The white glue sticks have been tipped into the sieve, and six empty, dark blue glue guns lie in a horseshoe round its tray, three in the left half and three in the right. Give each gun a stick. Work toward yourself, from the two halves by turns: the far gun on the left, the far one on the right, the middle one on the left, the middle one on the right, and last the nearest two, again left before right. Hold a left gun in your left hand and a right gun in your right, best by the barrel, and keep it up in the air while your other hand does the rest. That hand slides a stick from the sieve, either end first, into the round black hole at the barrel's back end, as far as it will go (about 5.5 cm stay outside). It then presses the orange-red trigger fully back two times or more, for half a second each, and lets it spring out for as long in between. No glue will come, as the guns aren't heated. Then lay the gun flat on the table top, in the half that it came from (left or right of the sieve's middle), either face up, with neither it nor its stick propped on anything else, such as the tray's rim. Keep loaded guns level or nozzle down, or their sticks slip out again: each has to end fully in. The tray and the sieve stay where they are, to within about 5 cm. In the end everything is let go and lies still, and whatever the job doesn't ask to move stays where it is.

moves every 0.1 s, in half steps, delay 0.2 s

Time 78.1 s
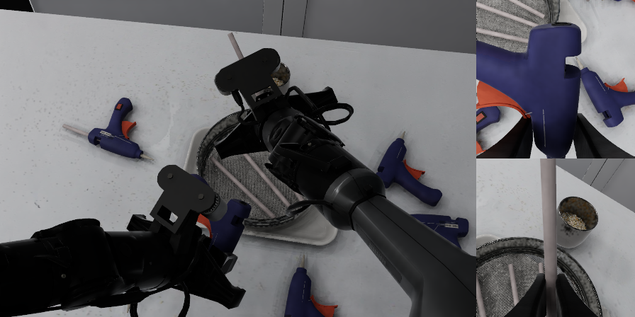C556 R511641367485560579583464543006 L496648314550578538575484436030

R512424502572426458495
R510412500576432455495
R506406497579436452495
R501412494579438448495
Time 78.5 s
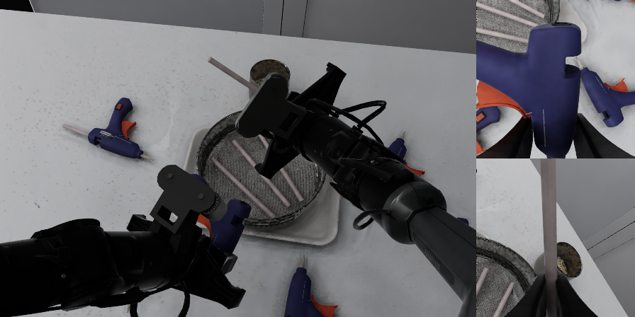C556 R513634368460538583548432555006 L496648314550578538575484436030

R500416490578440446495
R501430484574442443495
R501442482573442439495
R506460473571442440495
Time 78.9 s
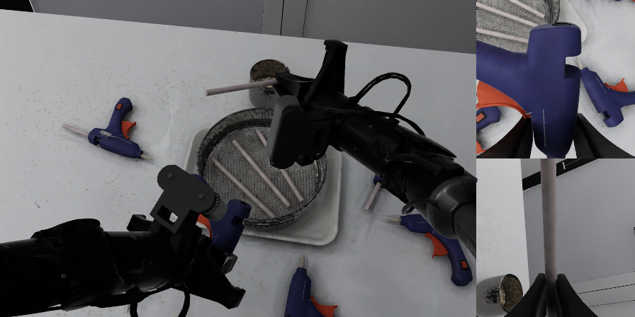C556 R513622367440519577508405530006 L496648314550578538575484436030

R511474466569440438495
R510494452556448448495
R505506442546458458495
R495512446528474475495
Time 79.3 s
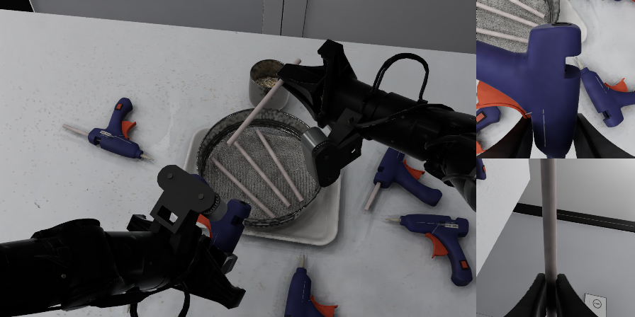C556 R513618360422517560472405490006 L496648314550578538575484436030

R488512451514488488495
R493500471506498497495
R494490487
R497482496
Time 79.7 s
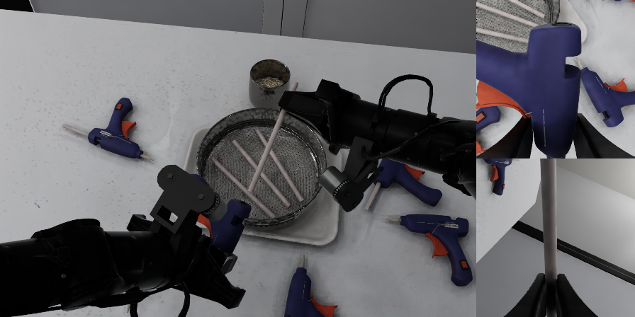C556 R512623352417521552463410477006 L496648314550578538575484436030

R500482500
R500482500
R500484502
R500486502
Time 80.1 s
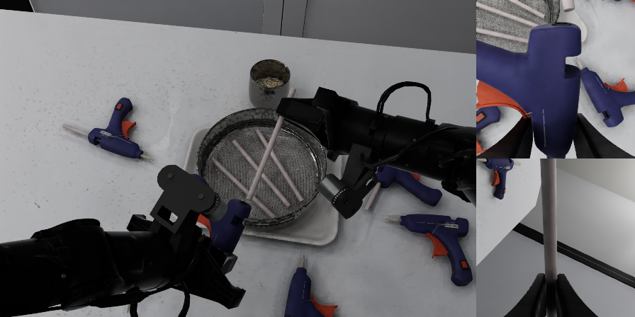C556 R512622352417520552463410476006 L496648314550578538575484436030

R500492502
R500496502
hold
hold
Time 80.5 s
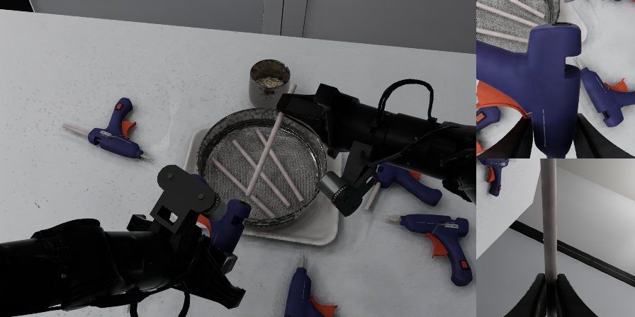C556 R512621352417519553464410476006 L496648314550578538575484436030

hold
R497506494
R494512487502500502495
R493516485
R494518487
R494512491
R494508491
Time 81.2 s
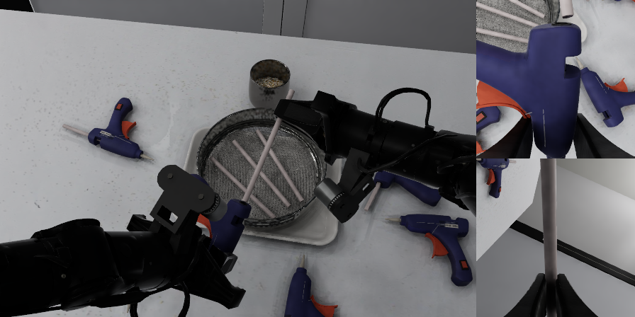C556 R511623350418518554464410476006 L496648314550578538575484436030

R495504493
R495506493
R495506495
R497506494
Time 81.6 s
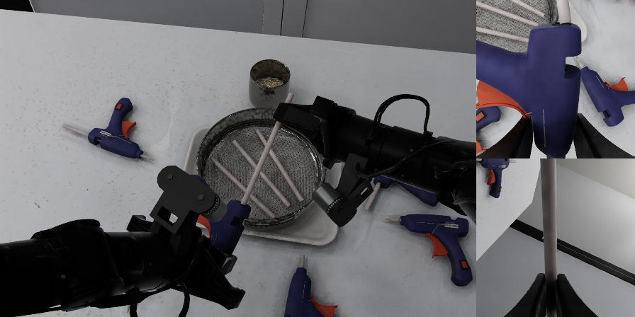C556 R511623350418517554464410475006 L496649314550578538575484435030

R497506494
R497508494
R497508496
R495510497
R496510499
R496510499
R498512498
R498514500
R498514500
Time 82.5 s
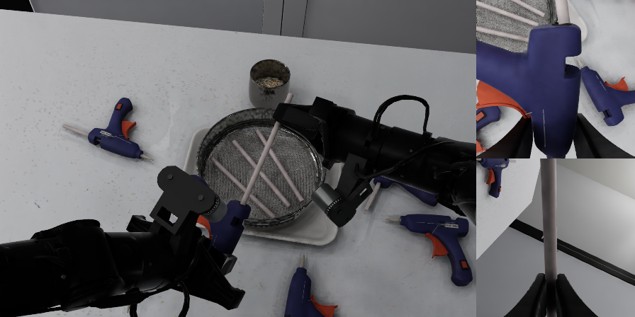C556 R510623350418517554464410475006 L495649314550578538575484435030

R496516501
R496516501
R498516502
R498510498504500497495
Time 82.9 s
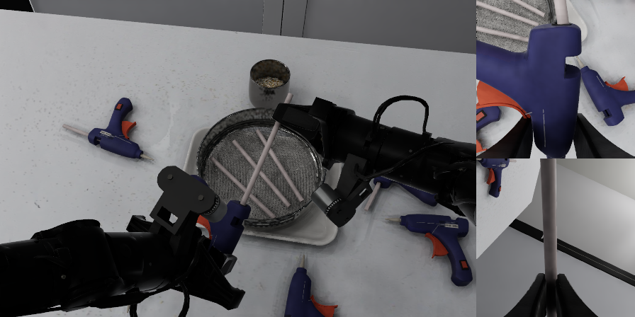C556 R510623350418517554464410474006 L495649314550578538575484436030

R501502496508502497495
R500490488517504493495
R501480482525506490495
R502484486521506490495
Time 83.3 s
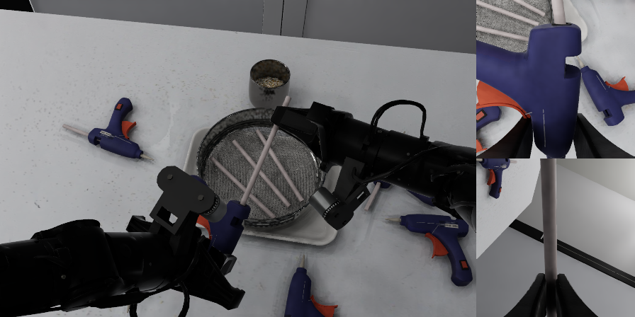C556 R510623349418516555463411471006 L495649314549578538575484436030

R501492494511504494495
hold
R503500504
R503500504
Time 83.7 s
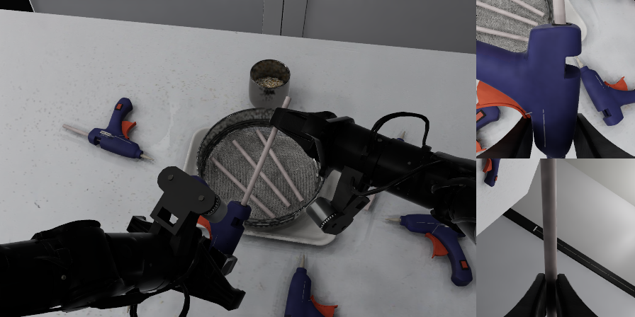C556 R509621347419514558459416464006 L496649314550578538575484435030

R503500504
R503502504
R503502504
R502500502
R502500502
R502502502
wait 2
R503492491512506498495
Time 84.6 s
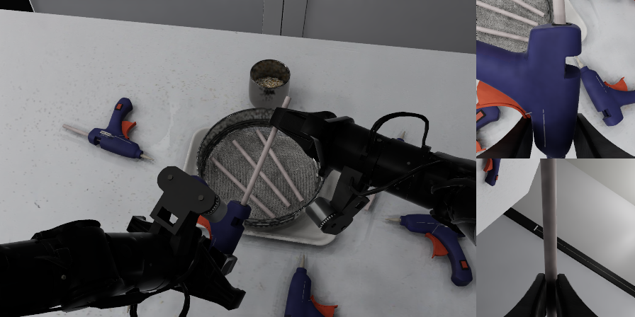C556 R509621347420514558459416464006 L496649314550578538575484436030

R503484479524510496495
R501478469533514492495
R500476465537514492495
R495486470529510493495
R492496475519506495495
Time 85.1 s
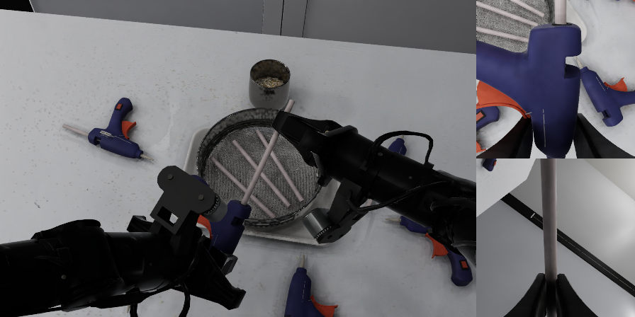C556 R510619343425508565454423456006 L496648314550578538575483436030

R486508478512500496495
R480516479506496497495
R476524476501494496495
R470534468499492496495
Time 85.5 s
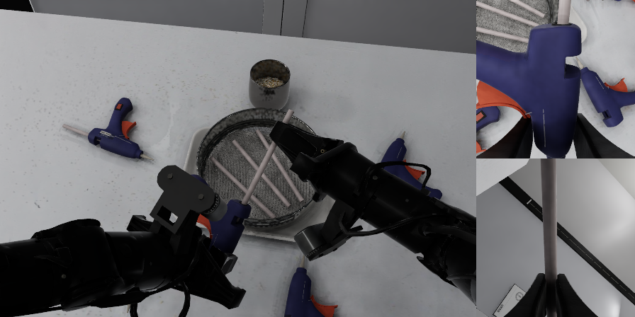C556 R509619339427505568450427452006 L496649314550578538575484436030

R465546461499490494495
R462554454497490494495 L504494501
R457556450495488497495 L511488504501498494490
R464554455494490499495 L507490505
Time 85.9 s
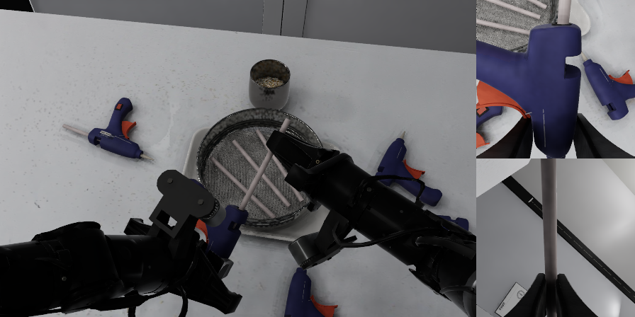C556 R507623336427506568450428452006 L495650313548579537574485435030

R472542464496492501495
R480528475 L494506499
R487516484 L493506497
R490510489 L493506497
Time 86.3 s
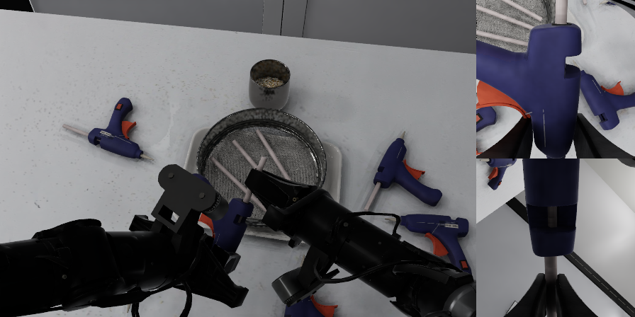C556 R502630330425509565450427453006 L496648314551577538575482436030

R492510491 L493506497
R492510491 L495506497
R492510491 L495504497
R492510491 L496504499
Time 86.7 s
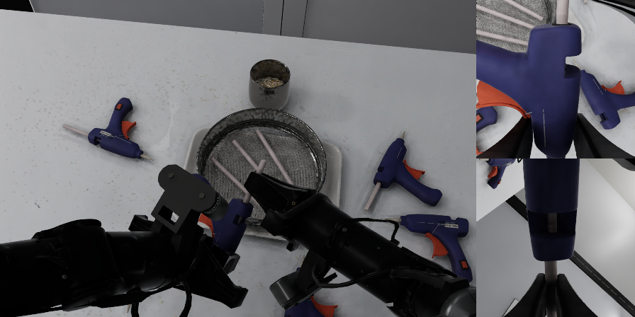C556 R502630330425508566450428452006 L496648314551577538575483436030

R493510493 L496504499
R495508495
R495506495
R497504496
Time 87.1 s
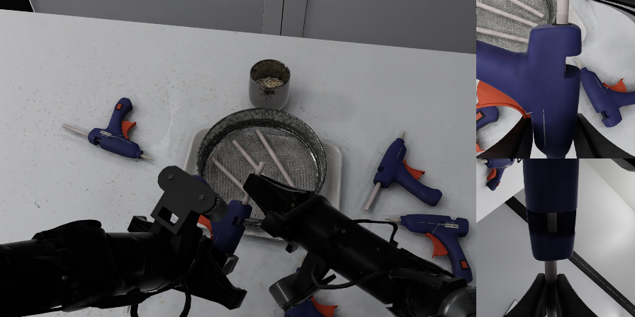C556 R501631329425507565451427452006 L496649314550578538575483436030

R497502496
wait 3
R500502498498500500521
R500502498498500500521
R500500500500500500515
R504490510
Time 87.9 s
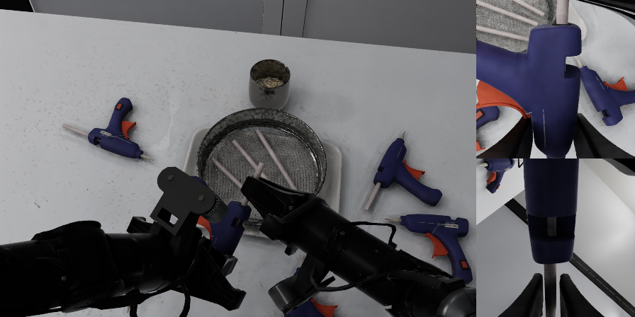C556 R500633327423509563452427452024 L496648314550578538575483436030

R508488513
R508488511
R506490511
R531478503
R554468493
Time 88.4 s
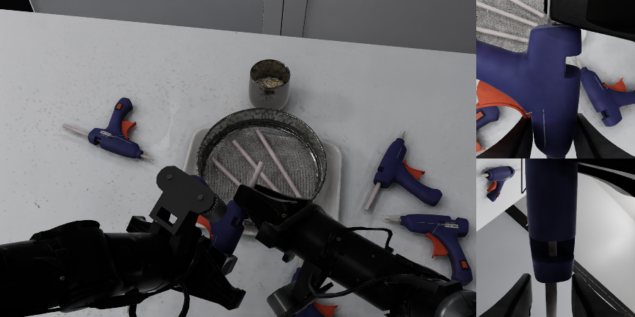C556 R500633327423509563452427452025 L496648314550578538575483436030

R567456499488530504540 L494510499508512511490
R566454505477554508540 L486518498515524520490
R559480500454570514536 L473530496531544538490
R553506491437576521516 L463542494541560550490
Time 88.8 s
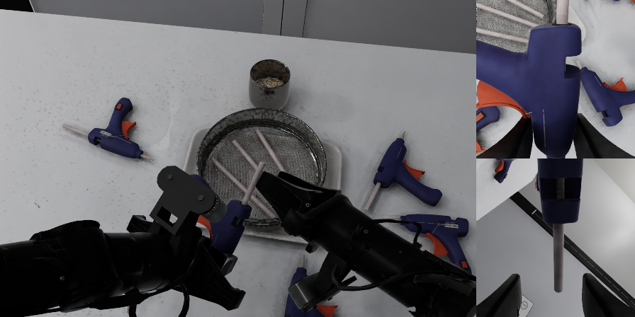C556 R510626329433510573446426461059 L496648314550578539572487432030

R542532475421568525505 L456550493548572559490
R533544466413560529500 L458550491549580561490
R520536460411550527500 L476548488549586553490
R509528456411544525500 L492544487550590542490
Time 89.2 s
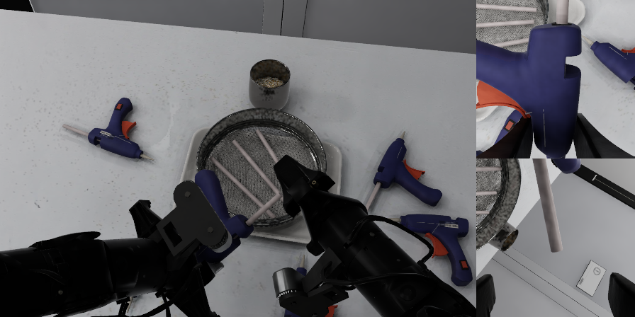C556 R517629328463536586448416513075 L491653314543580542543522413030

R496522442408538521500 L516534485551594528490
R488520427404534522500 L534526486551598516490
R475524413398528519500 L540518487553596512490
R470532404391522516500 L540514485556594509490
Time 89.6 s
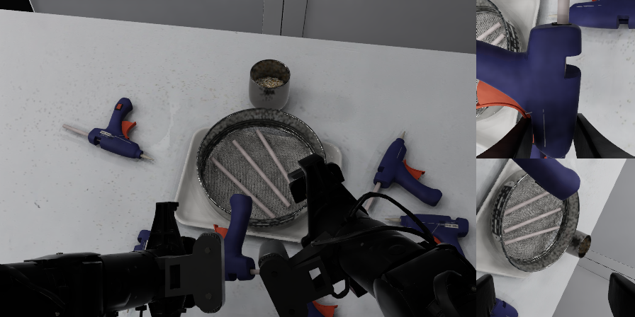C556 R519632322475571566467430563075 L492658312551576540490552415030

R464532407399514515500 L530510485556582509490
R464530415409510513500 L522510488554568505490
R470534444443504509500 L513508492539546504490
R479540471470502505500 L507508493529532503490
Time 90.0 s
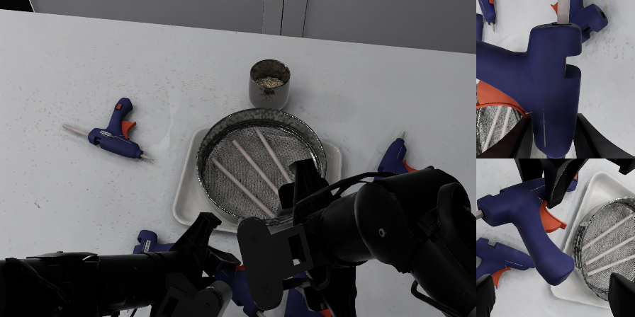C556 R513638308472594522479472594075 L498659310567567533452573451030

R488528490490502502500 L501510494512516502490
R495518495 L495512495502506502490
R497510496 L493514495
R497508496 L491516495
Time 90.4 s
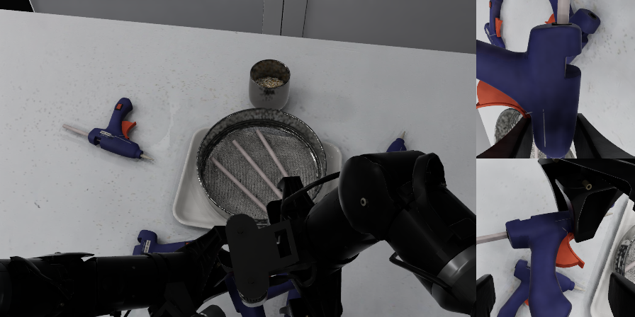C556 R511642305471595511481483597075 L500658310572562531446578469030

R497508496 L491516493
R497508494 L491516493
R497506496 L493512495
R499504496 L495508497
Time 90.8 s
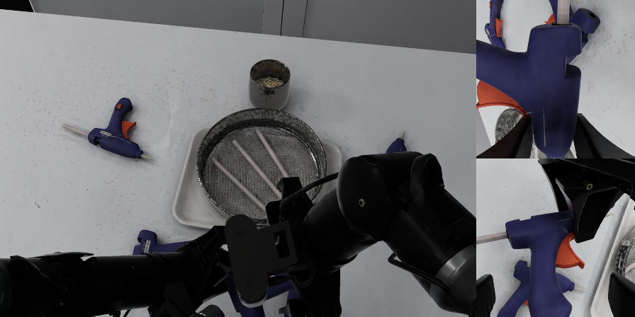C556 R511642305471595511481483597075 L499659309572563531446578468030

hold
hold
hold
hold
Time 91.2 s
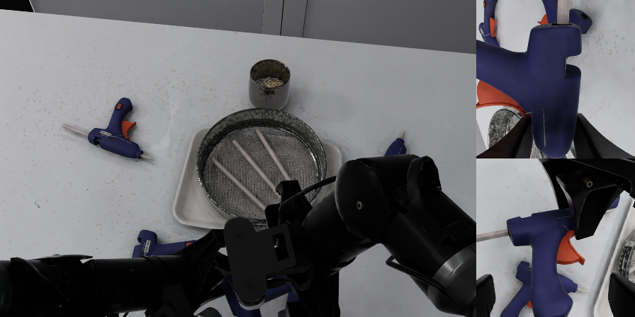C556 R511643305471595510481484597075 L499660309571564530445577467030

hold
R490526502
R480552503
R479562506
R481560507
R489536506500500500460
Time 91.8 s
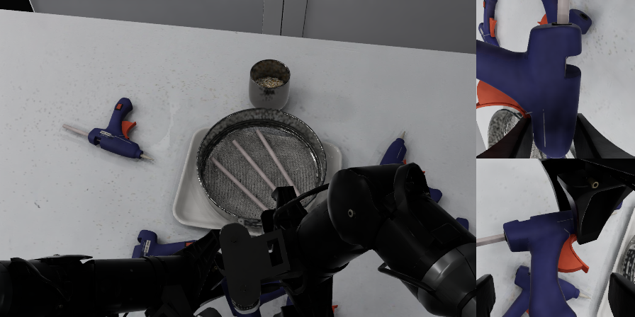C556 R508649304471595510482485597075 L499660309571564530445577467030

R495516505500500500460
R498504502500498500463
R500502498498498500482 L502496502
R502500500500498500492 L504496499
